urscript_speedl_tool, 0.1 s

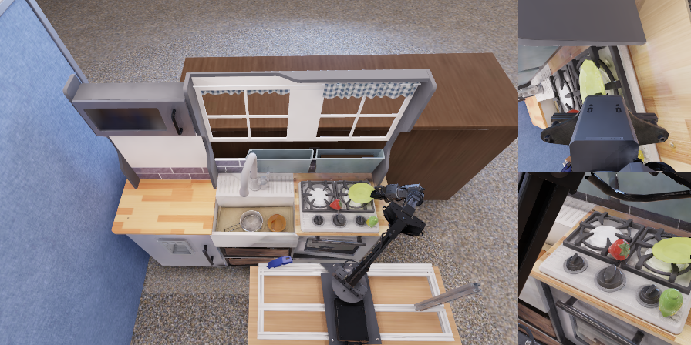R 405 1010 529, -65 70 31, 63 72 -30, 5. Camera 1057, -3 84 54, 100 3 0

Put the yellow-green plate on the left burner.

speedl(in_tool([-0.037, -0.106, -0.047, 0.10, -0.17, 0.06]), a=5)
rq_move(255)
